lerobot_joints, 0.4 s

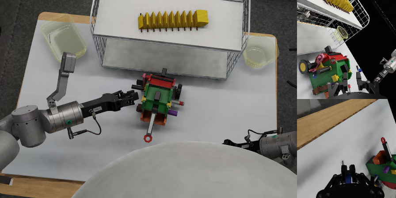R joints 53 57 -106 -87 -29 -39 6, 265 -124 94, -11 73 -67, 44 64 62, 12. L joints -8 49 49 -83 -82 8 -37, 384 110 169, 47 -85 -23, -44 -45 77, 19. Camera 96 34 1021, 32 4 -95, 11 -99 0
{"right_j1.pos": 53.4, "right_j2.pos": 56.9, "right_j3.pos": -106.0, "right_j4.pos": -86.8, "right_j5.pos": -28.7, "right_j6.pos": -38.7, "right_j7.pos": 6.1, "right_grip.pos": 17, "left_j1.pos": -8.1, "left_j2.pos": 49.1, "left_j3.pos": 48.8, "left_j4.pos": -82.9, "left_j5.pos": -81.8, "left_j6.pos": 8.2, "left_j7.pos": -36.6, "left_grip.pos": 27}

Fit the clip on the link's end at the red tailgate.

{"right_j1.pos": 52.0, "right_j2.pos": 50.2, "right_j3.pos": -100.9, "right_j4.pos": -81.0, "right_j5.pos": -46.6, "right_j6.pos": -48.3, "right_j7.pos": -4.6, "right_grip.pos": 0, "left_j1.pos": -10.4, "left_j2.pos": 50.1, "left_j3.pos": 50.8, "left_j4.pos": -83.2, "left_j5.pos": -69.4, "left_j6.pos": -0.2, "left_j7.pos": -41.8, "left_grip.pos": 25}
